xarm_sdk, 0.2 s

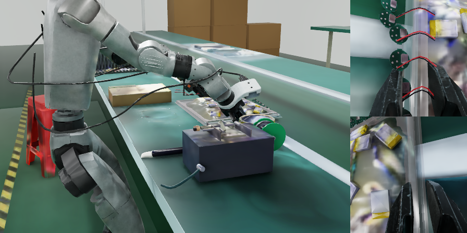R 438 -128 18, 66 35 -67, 1 -89 -46, 14. L 435 134 18, 68 -28 -68, 0 -93 38, 20. Camera -52 -1109 337, 27 92 -28, 96 -28 -2
right.set_servo_cartesian([438.0, -128.2, 18.1, -145.4, -36.2, -21.5])
right.set_gripper_position(141)
left.set_servo_cartesian([434.9, 134.0, 18.4, 150.9, -38.7, 19.2])
left.set_gripper_position(211)

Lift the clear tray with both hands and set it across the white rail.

right.set_servo_cartesian([439.0, -123.8, 19.4, -145.6, -36.6, -20.6])
right.set_gripper_position(0)
left.set_servo_cartesian([435.6, 135.9, 16.6, 151.6, -38.9, 19.4])
left.set_gripper_position(0)
